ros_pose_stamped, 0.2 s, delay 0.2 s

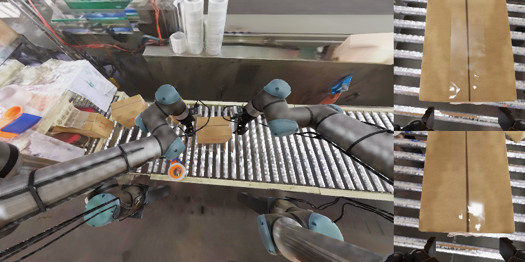R 449 -143 133, -2 26 -96, 99 11 1, 88. L 426 90 131, 3 -26 -97, -100 -10 0, 88. Camera 148 27 740, 39 6 -92, 8 -100 -4
right_pose: {position: {x: 0.4493, y: -0.1427, z: 0.1331}, orientation: {x: -0.663, y: -0.737, z: -0.091, w: 0.096}}
right_gripper: {position: 0.0876}
left_pose: {position: {x: 0.4264, y: 0.0896, z: 0.1315}, orientation: {x: 0.735, y: -0.665, z: 0.097, w: 0.087}}
left_gripper: {position: 0.0876}

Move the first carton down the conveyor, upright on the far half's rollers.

right_pose: {position: {x: 0.4463, y: -0.1311, z: 0.1242}, orientation: {x: -0.662, y: -0.738, z: -0.089, w: 0.098}}
left_pose: {position: {x: 0.4273, y: 0.0769, z: 0.1230}, orientation: {x: 0.735, y: -0.666, z: 0.096, w: 0.088}}
